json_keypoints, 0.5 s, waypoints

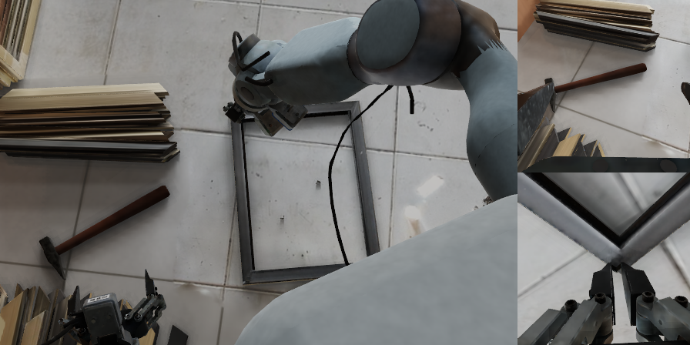R 559 -92 25, 25 12 -96, -45 89 -1, 9. L 299 209 235, 80 -13 -58, -16 -99 0, 101. Camera 94 57 1204, 27 -11 -96, -39 -92 0
{"right": {"points": [529.6, -106.0, 140.0, 565.7, -104.8, 24.7, 552.6, -78.8, 24.5]}, "left": {"points": [202.8, 224.0, 304.5, 289.8, 149.0, 234.5, 308.6, 269.0, 234.7]}}

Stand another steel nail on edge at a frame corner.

{"right": {"points": [528.1, -104.8, 144.3, 563.2, -100.6, 29.1, 553.3, -80.6, 29.0]}}
